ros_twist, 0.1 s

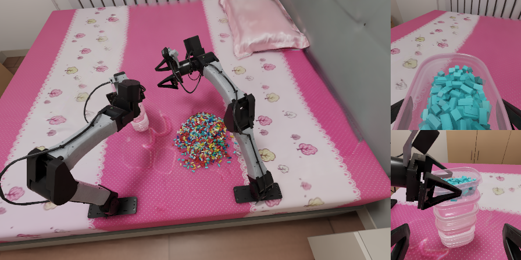R 444 65 369, -13 97 -22, 99 13 -1, 97. L 410 219 337, 88 35 -33, 37 -93 0, 87. Camera -183 -38 919, 53 -3 -85, -9 -100 -2

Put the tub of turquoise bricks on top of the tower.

right_twist: {linear: {x: 0.000, y: 0.000, z: 0.000}, angular: {x: 0.00, y: 0.00, z: 0.00}}
right_gripper: {position: 0.098}
left_twist: {linear: {x: -0.004, y: 0.002, z: -0.003}, angular: {x: 0.00, y: 0.00, z: 0.00}}
left_gripper: {position: 0.084}
